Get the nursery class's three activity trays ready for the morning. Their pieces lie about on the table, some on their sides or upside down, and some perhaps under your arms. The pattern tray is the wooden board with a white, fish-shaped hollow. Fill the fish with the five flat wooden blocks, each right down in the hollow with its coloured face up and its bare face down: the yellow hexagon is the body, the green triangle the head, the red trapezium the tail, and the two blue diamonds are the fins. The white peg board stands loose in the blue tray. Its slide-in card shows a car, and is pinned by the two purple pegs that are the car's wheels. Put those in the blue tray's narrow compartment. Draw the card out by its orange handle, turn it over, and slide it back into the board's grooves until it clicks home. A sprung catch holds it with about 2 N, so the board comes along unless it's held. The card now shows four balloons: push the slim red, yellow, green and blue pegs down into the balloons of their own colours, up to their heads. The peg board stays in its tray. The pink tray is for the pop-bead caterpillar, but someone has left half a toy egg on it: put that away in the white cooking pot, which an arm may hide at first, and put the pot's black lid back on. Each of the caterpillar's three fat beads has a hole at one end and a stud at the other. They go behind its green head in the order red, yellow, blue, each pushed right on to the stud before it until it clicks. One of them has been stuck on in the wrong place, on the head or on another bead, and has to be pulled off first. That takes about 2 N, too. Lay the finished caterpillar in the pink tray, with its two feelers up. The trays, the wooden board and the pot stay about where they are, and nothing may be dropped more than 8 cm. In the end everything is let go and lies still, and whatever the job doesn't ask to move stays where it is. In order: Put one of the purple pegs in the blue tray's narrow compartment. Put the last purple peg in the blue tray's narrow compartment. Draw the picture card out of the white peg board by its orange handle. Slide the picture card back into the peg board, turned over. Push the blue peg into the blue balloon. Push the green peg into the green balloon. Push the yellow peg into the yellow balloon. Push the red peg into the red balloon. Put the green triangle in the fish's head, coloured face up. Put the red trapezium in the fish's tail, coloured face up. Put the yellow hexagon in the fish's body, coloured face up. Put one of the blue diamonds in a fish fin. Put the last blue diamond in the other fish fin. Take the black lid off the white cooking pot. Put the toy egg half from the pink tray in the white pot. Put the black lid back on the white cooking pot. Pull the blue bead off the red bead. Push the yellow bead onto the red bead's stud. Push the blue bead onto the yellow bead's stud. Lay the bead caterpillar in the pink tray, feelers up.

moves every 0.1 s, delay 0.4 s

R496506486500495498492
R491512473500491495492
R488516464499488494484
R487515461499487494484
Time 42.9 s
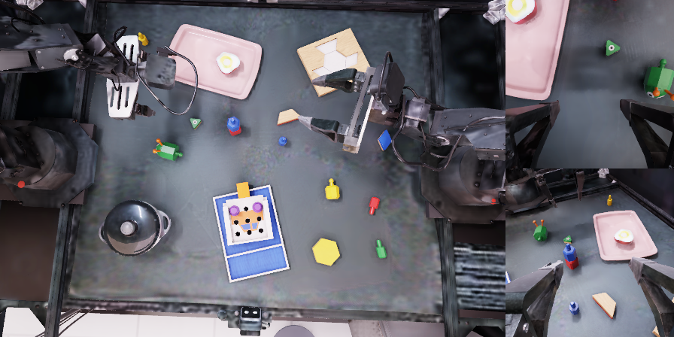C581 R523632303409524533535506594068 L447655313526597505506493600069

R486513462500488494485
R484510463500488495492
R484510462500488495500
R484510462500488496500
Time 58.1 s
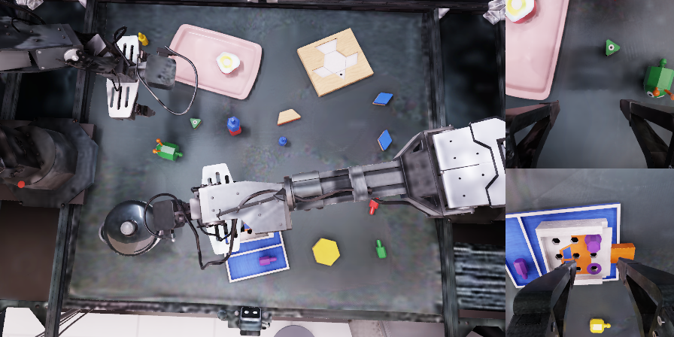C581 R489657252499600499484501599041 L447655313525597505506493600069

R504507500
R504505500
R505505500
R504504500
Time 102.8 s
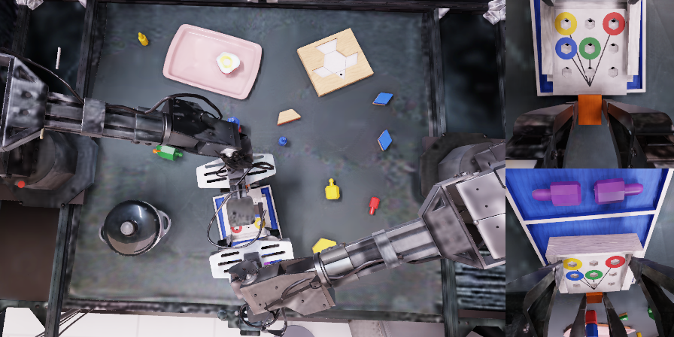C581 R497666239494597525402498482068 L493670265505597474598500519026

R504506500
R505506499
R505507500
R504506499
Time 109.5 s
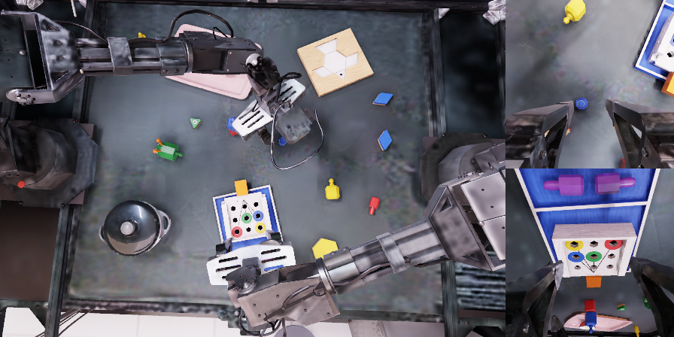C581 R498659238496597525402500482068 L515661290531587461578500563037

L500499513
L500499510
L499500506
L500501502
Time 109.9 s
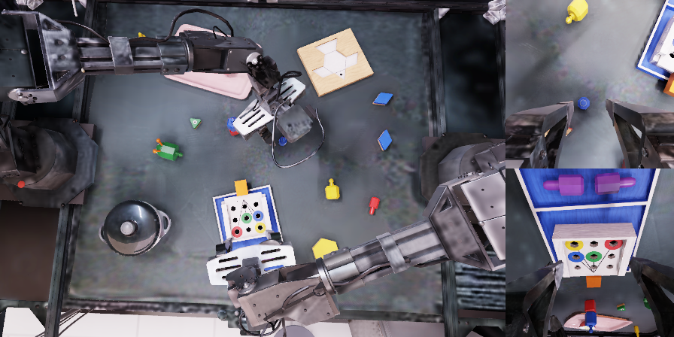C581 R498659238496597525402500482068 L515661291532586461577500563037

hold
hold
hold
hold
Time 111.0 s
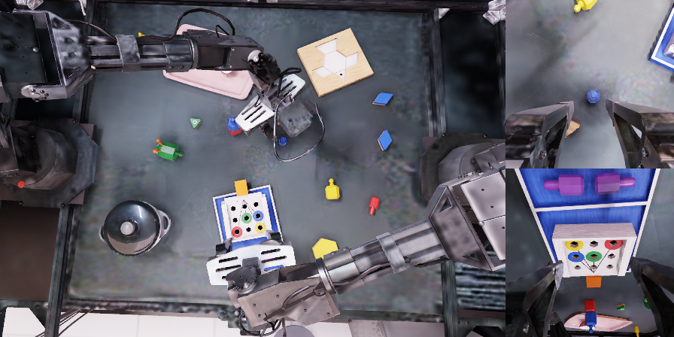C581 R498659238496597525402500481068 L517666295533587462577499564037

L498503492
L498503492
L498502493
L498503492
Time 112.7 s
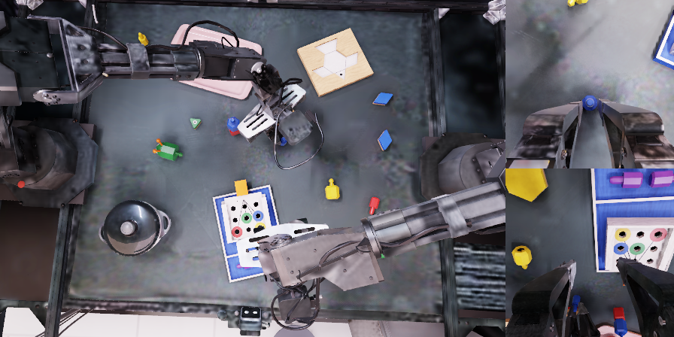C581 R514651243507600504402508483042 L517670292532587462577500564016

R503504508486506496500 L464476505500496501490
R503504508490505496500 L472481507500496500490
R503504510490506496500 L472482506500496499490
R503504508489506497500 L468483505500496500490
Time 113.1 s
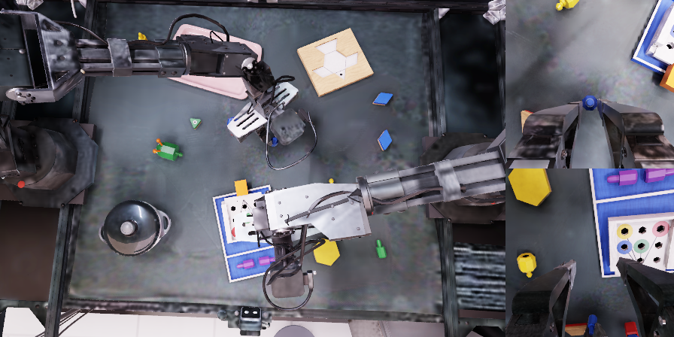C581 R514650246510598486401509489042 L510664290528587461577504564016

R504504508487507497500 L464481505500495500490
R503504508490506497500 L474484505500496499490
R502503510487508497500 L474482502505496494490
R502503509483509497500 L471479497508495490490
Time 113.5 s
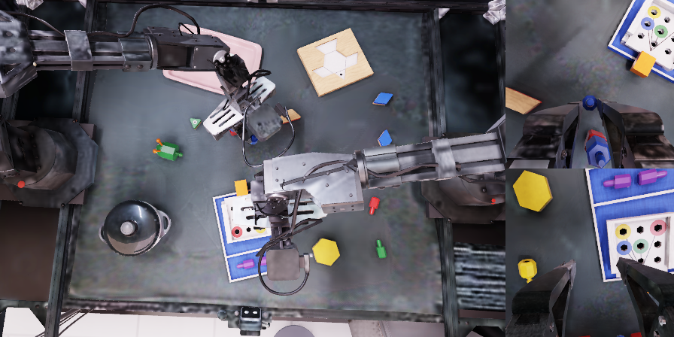C581 R513649247511595472401509492042 L499659291527588461575506566016

R502503508486508498500 L479482498508496490490
R501502512485509498500 L493486496510498488490
R502501510482510498500 L503489493512499485490
R501500511479512499500 L510486491515500482490
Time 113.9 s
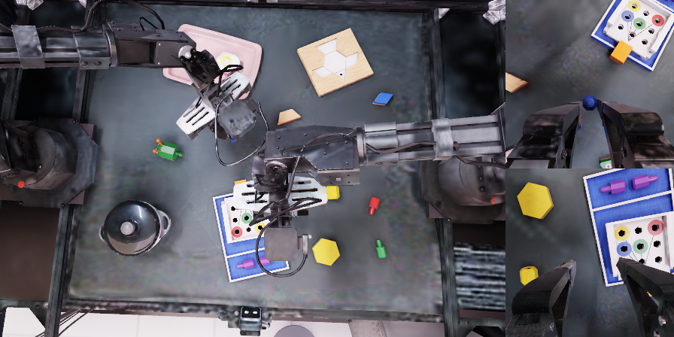C581 R513648249509590458400508497042 L488654291531588464572503570016

R501501514478514499500 L512486491515499481490
R501501513479514500500 L513486490515500480490
R500500512479514500500 L513486490515500480490
R500500511479514501500 L513486490515500480490
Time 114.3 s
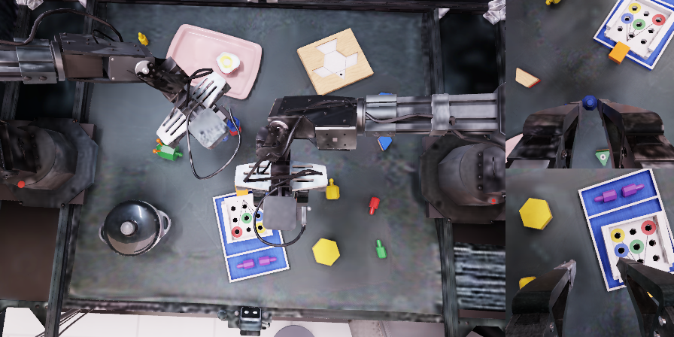C581 R513647252503581441400507504042 L485649289546586476568483571016

R500500512479515501500 L514485490515500480490
R500501512479516500500 L514485490514500480490
R500501512480517501500 L514485489514500480490
R500502512480517501500 L514485490513499480490
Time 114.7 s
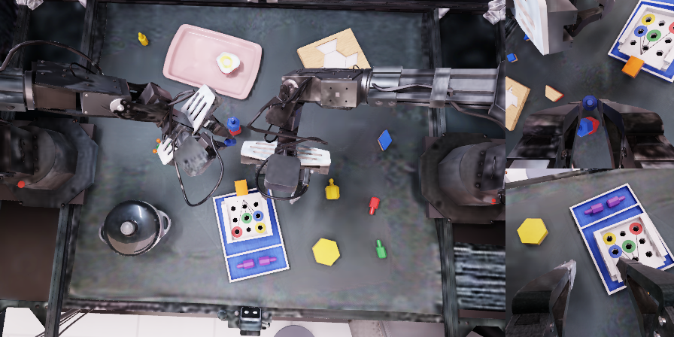C581 R512645256491564424402506517042 L489644285565575490561456566016

R500502513481518501500 L514484490513499480490
R499501514482519502500 L514485489513499480490
R500501515482519502500 L514487488514499480490
R500500515483520502500 L514487488514499480490
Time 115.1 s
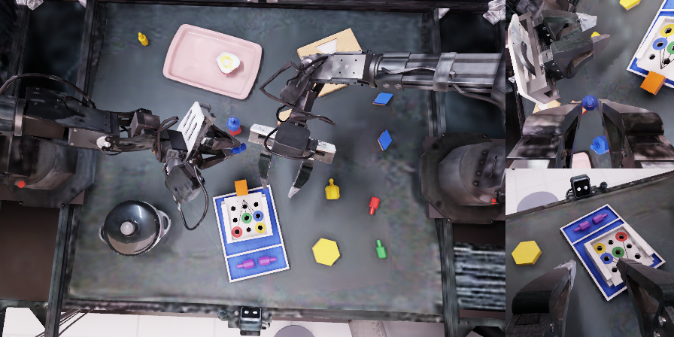C581 R511643260474545415405505531042 L493639280581558500548433556016

R500499517484521502500 L514486487514499480490
R502497518485521503500 L513490487514499481490
R504498519486522503500 L513491486514499480490
R505499519489520502500 L506508486513500487490
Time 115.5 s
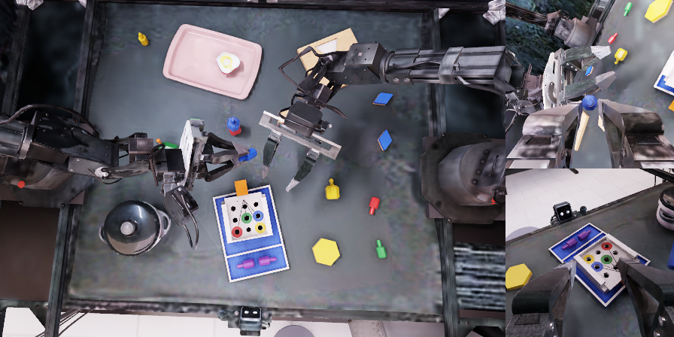C581 R510641264455527415413507549042 L498633275593535508528415546016

R506499516492516501500 L501519488511500492490
R506501513494512500500 L498524490509501496490
R506503512494510500500 L498522493508501498490
R505504509495509499500 L498518494507501499490
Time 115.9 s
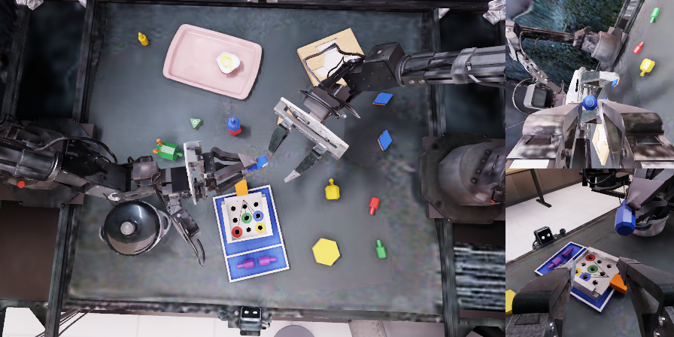C581 R510639269435511425426510566042 L502629270598511513507406532016

R505505507495506498500 L498512496504501499490
R502506502496503498500 L498506498
R500509500497502498500 L499504500
R499509498497501498500 L499503500
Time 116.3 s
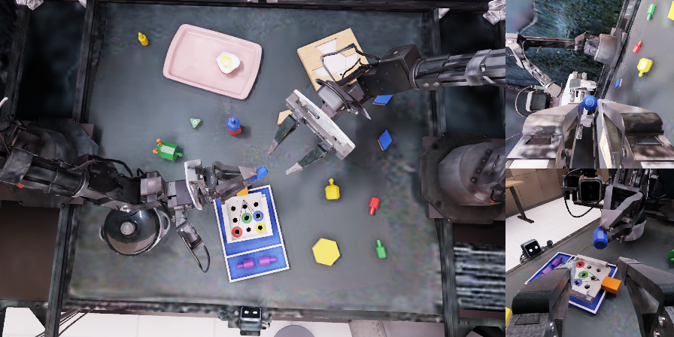C581 R510637273425505434435510575042 L502636267599505514502403522016

R498510496497501497500 L499503500
R497511494497500496500 L499502500
R496511495497500496500 L499502500
R498511497497500497500
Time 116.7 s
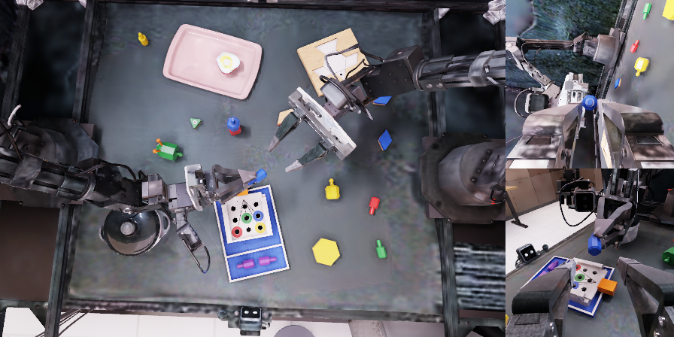C581 R510636274423503436437510577042 L501638266599504513501402520016

R497510498497501497500
R496510497497501497500
R497510497497501497500
R499510499497500497500
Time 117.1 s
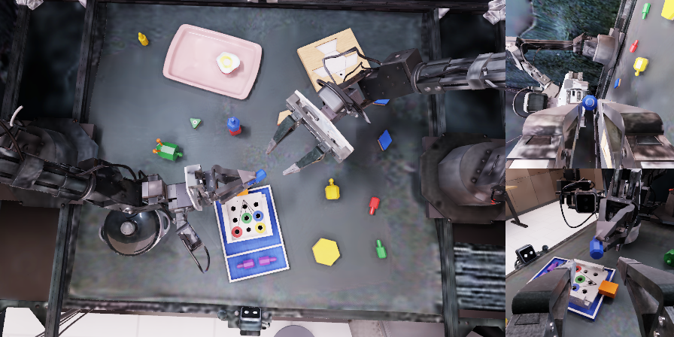C581 R509636272423504436437510577042 L501638266599504513501402520016

R500510500497500497500
R500510500497500497500
R501510500497500497500
R501509500498500497500
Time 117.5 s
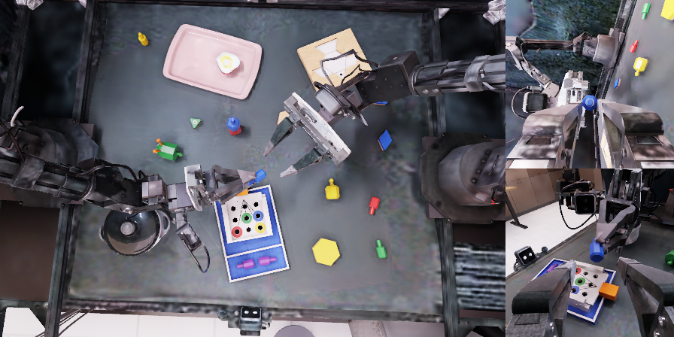C581 R508636271423503437437511577042 L501638266599504513501402520016

R501507500498501498500
R501504500
R501503500
R501503500
R501502499
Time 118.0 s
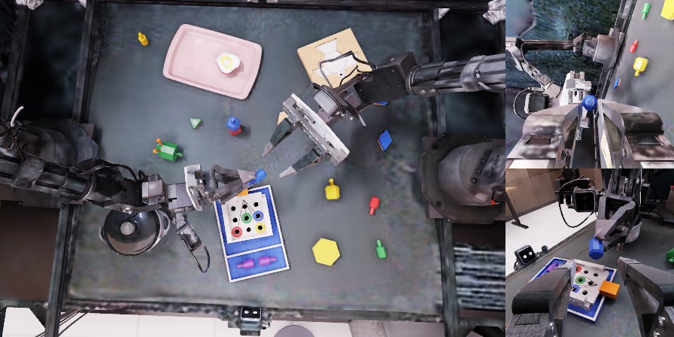C581 R508637271423504437437512577042 L501638266599504513501402520016

R501501499
hold
hold
hold
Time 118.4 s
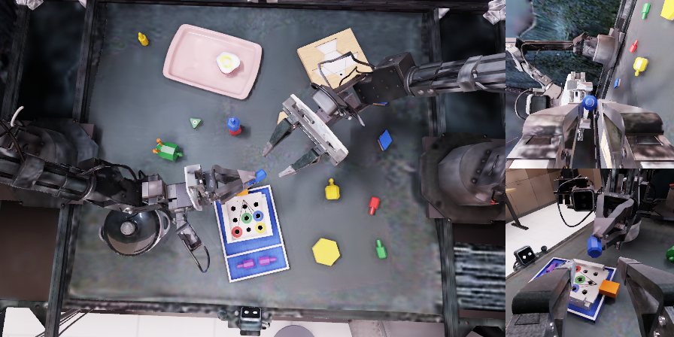C581 R508638272422503437438513577042 L501638266599504513501402520016

hold
R496500496
R492500493
R491501491
R490500493
R489498495
R491497497
R491498497
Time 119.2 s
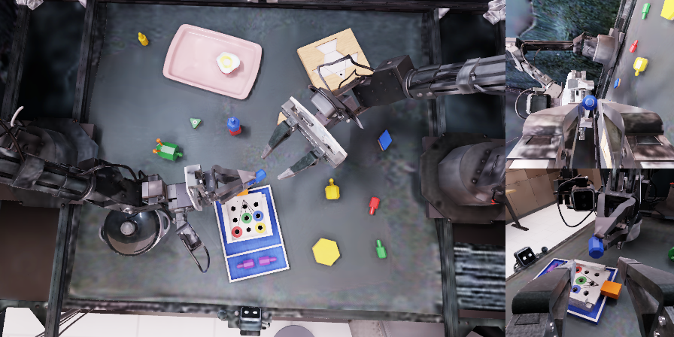C581 R507639270422504437438515577042 L501638266599504513501402520016

R490498497
R490498497
R493498498
R495497500
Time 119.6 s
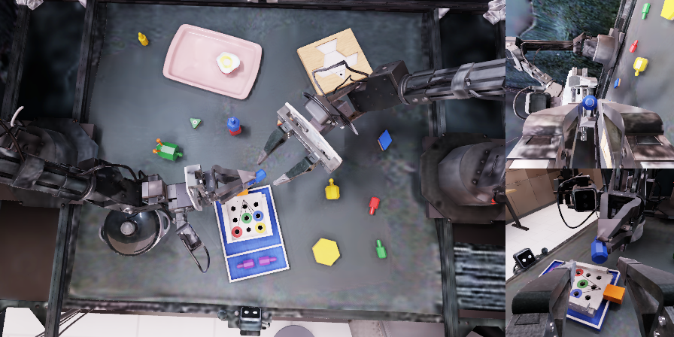C581 R505639268422504437438515577042 L501638266599504513501402520016

R496497501
R496497500
R496497501
R497498501
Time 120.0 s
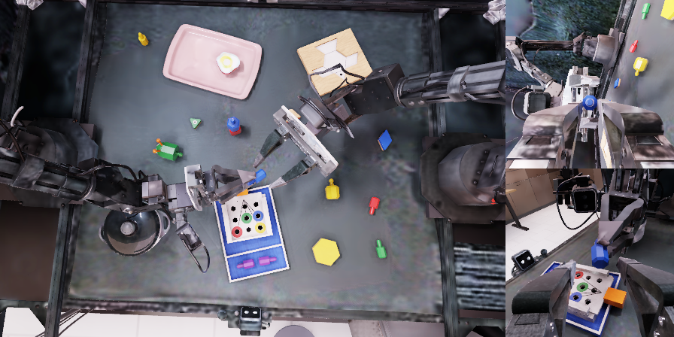C581 R503639267422504437438515577042 L501638266599504513501402520016

R498499501500500500492
R499500500500500500492
R500500500500499499484
R500500499500499500484
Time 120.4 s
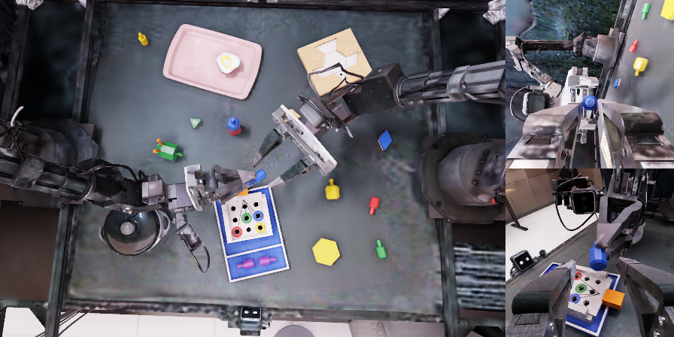C581 R502639267422504437438514577042 L501638266599504513501402520016

R500500500500500500484
R501500500500500500486
R500499500500500500488
R501500500500500500489
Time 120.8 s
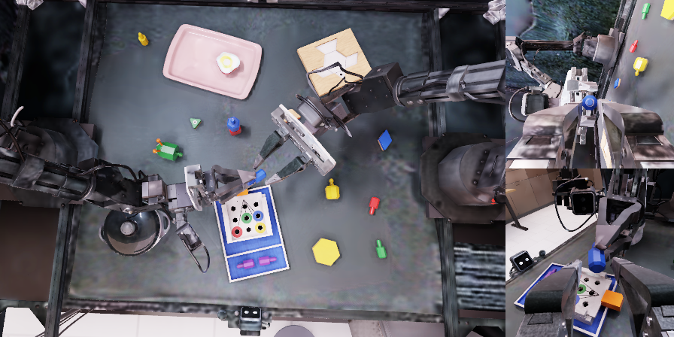C581 R502639267422504437438514577026 L501638266599504513501402520016

R501501500500500500493
R500500500500500500493
R501500500500500500493
hold
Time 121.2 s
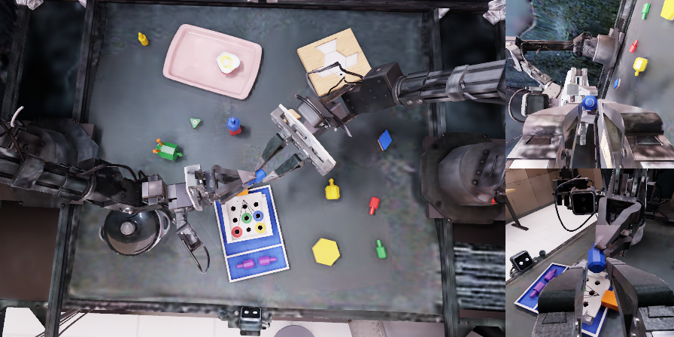C581 R502639267422504437438514577016 L501638266599504513501402520016

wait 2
L500500500500500500514
L500500500500500500514
L500500500501500500511
hold
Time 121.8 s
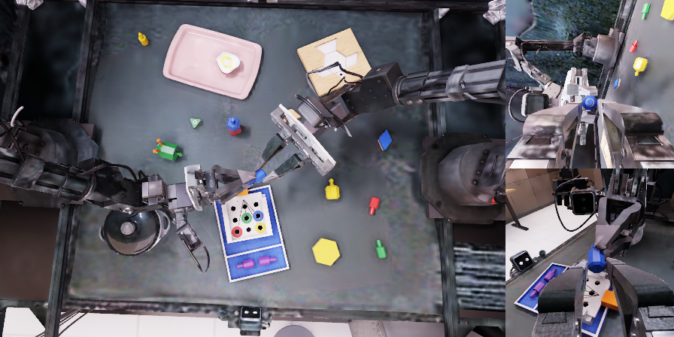C581 R502639267422504437438514577016 L501638266599504513501402520016

hold
hold
hold
L486498498
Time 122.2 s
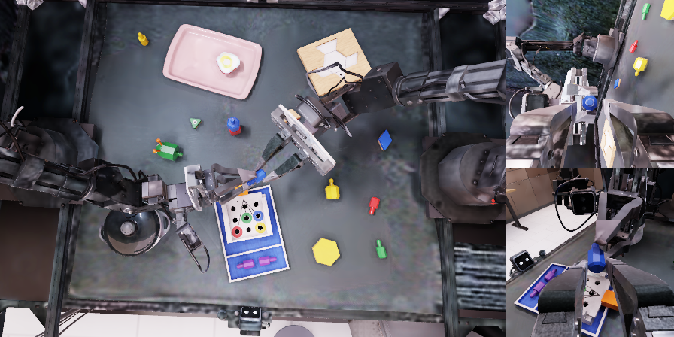C581 R502639267422504437438514577016 L501638266599504513501402520028

L471498496500499500500
L475496496
R505500505499499498490 L479485490498502497500
R511500509498497497490 L479474488497504495500
R513501512498497497490 L478472486497504494500
R509501508498495494490 L480474478498507495500
R504503500497491491490 L481476473498509496500
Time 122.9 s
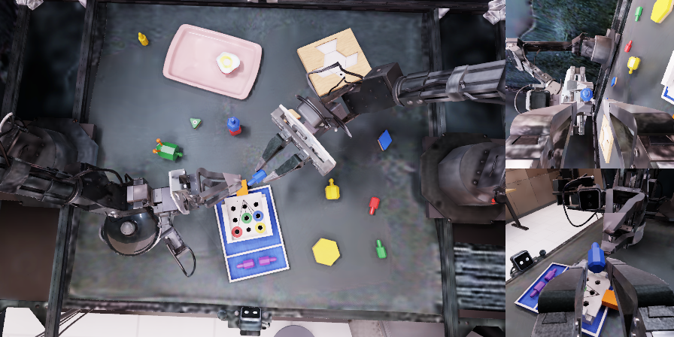C581 R502639267423504437438514577016 L494639264599504513502402519028

R499502496497489491490 L482477471498509497500
R497502496498489491490 L481484468499511499500
R497505495498489490490 L480489466500512500500
R497506495499489490490 L480493465500512501500
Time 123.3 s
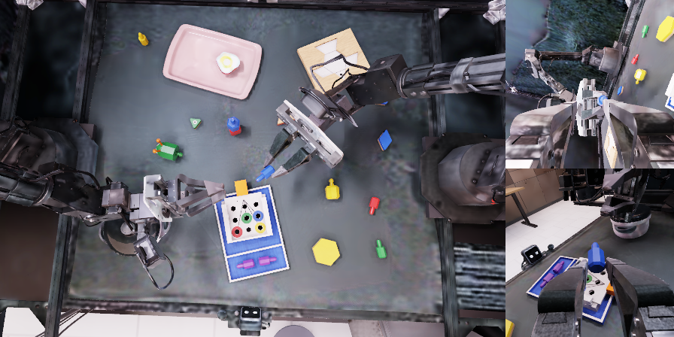C581 R506639269427506432435521573016 L487630258600499506498402522028

R496505494500489490490 L480494464501512501500
R497505492500489489490 L479495463501512501500
R497505492501489490490 L480495464501512501500
R497505493503489490490 L480496465500512501500
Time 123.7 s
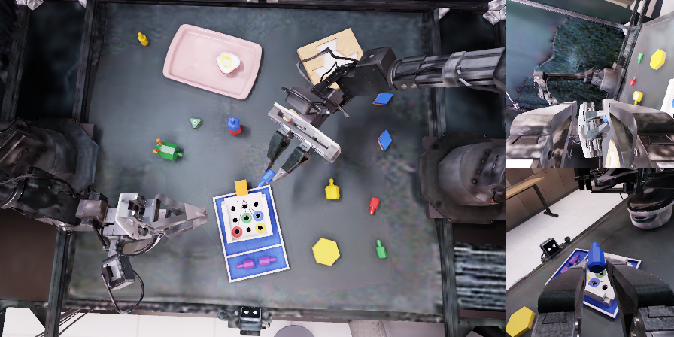C581 R507640267437512423429531563016 L480625247600497493499403523028

R496505494504489489490 L480496464500512501500
R496504493504490489490 L480496464500512501500
R496504494505491489490 L480496464500512501500
R496504494506491490490 L480496463501512501500
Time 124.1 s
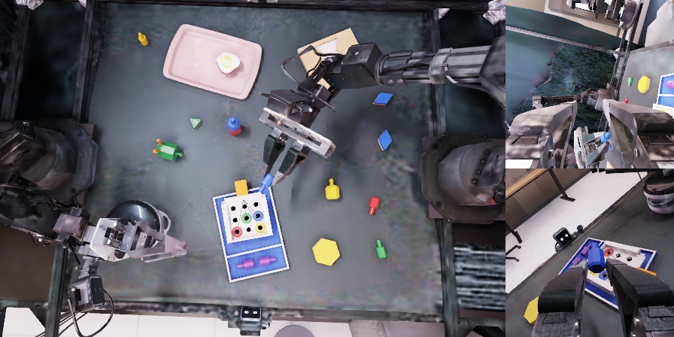C581 R507641265449519416426541554016 L472623234598499478503402522028

R496505494506491490490 L481494463500511500500
R496504494507492490490 L481498461501511501500
R496505494508493489490 L481503461502511501500
R496504494508493490490 L482508462504510502500
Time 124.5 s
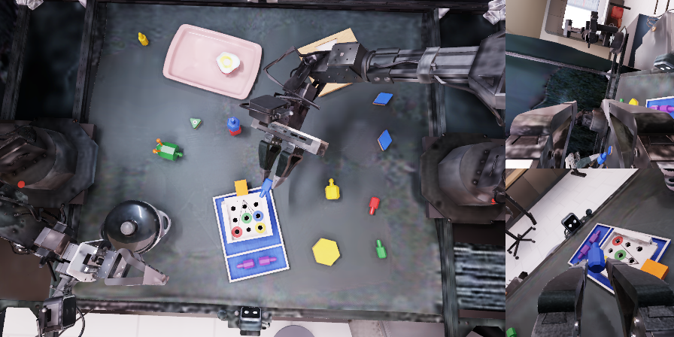C581 R506643263462529412427550548016 L465623221593501464508402520028

R496504493510493488490 L489505475502506502500
R495504493513492487490 L496501487500503501500
R495506492516493486490 L501499495
R495506492516494486490 L502500497
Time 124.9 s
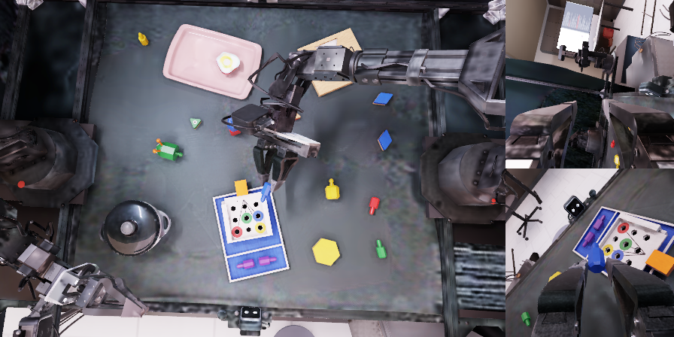C581 R507644261475540412431556545016 L457624209588503452512402515028

R495505493517496487490 L503499498
R494505493518497488490 L503498497
R494504494519499489490 L502498498
R493504493519500490490 L502499500
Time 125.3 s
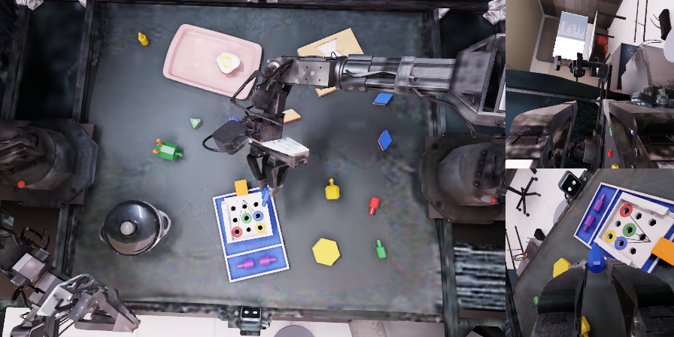C581 R507646259491556418439562549016 L454625205585505448514402513028

R493504493520501491490
R493504494520502492490
R493503493521503493490 L501501501
R492504494521504494490
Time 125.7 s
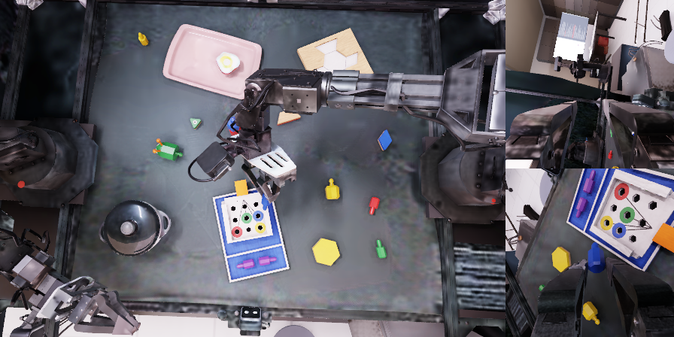C581 R507648257505573431449561561016 L454624204585504448513402513029

R492503493521505495490
R492502493521505496490
R492502493521506497490
R491503493521506498490
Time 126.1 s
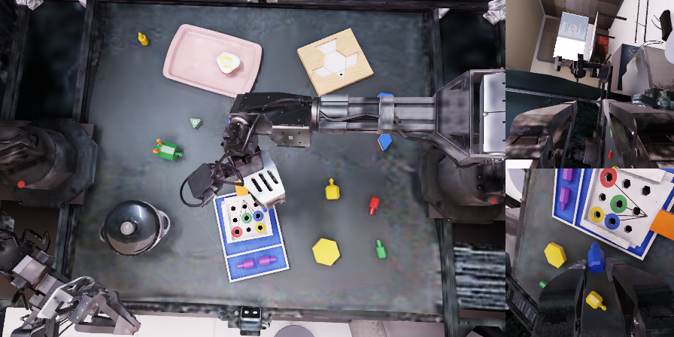C581 R506650255514586450459551576016 L455624204585504448513402514029

R491502492521507500490
R491503491521507501490
R491503490521508503490
R491503489521508503490
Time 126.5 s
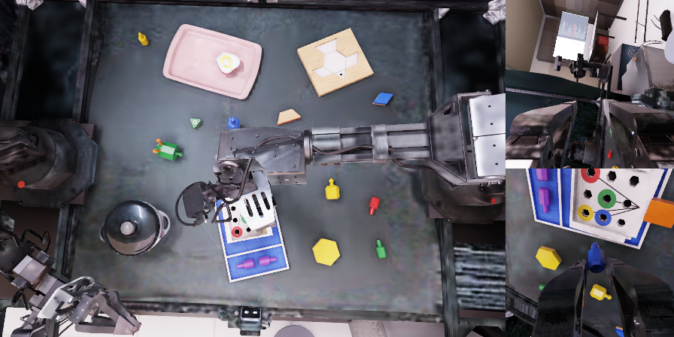C581 R506652253519594472469533589016 L455624204585504448514402514029

R491506493514504504490
R492509496506501504490
R491509500502501504490
R494510501
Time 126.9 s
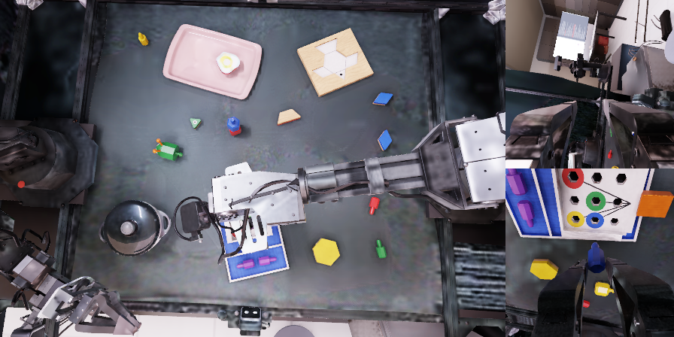C581 R505654251520598495480509597016 L455624204585504448514402514029

R495509503
R496508502
R496508502
R496507502
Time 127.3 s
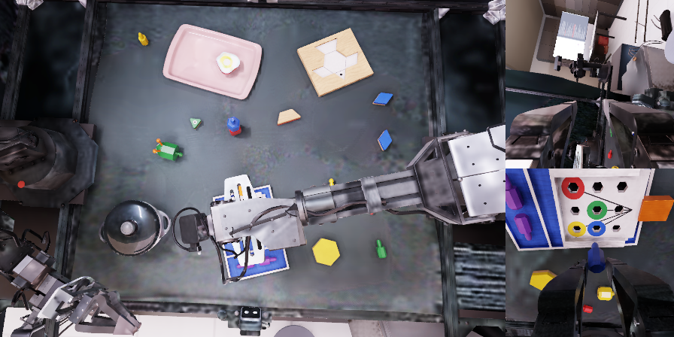C581 R504656249518598502481501598016 L455624204585504448514402514029

R496507502
R496506501
R496504501
R496502502
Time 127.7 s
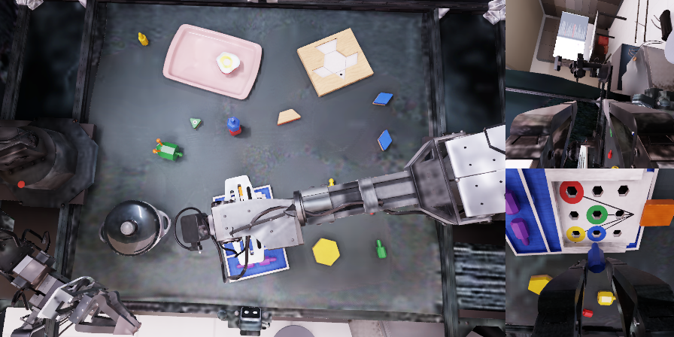C581 R504659249518598502481501598016 L455624204585504448514402514029

R496501503
R495501501
R496501501
R497500501
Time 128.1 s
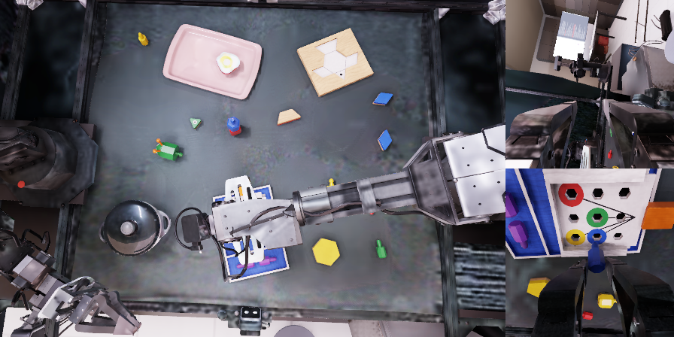C581 R504660249518598502481501598016 L455624204585504448514402514029

R497498501
R498498499
R498499500
R498499500
